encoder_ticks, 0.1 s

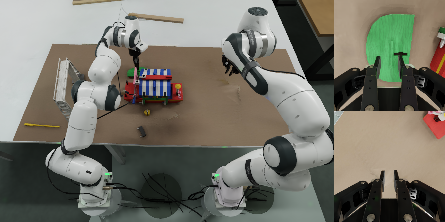R joints 23 -18 -15 -113 -5 94 -125, 452 -334 320, 0 0 -100, 71 71 0, 20. L joints -21 52 6 -52 -6 93 67, 698 184 50, -19 0 -98, -97 -16 19, 32. Camera -189 -7 1126, 46 -1 -89, 0 -100 2
2315,1840,1876,764,1993,3117,626,20,1810,2643,2117,1457,1974,3104,2806,32

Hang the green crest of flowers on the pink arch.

2315,1840,1876,764,1993,3117,626,19,1815,2628,2112,1427,1960,3119,2820,32
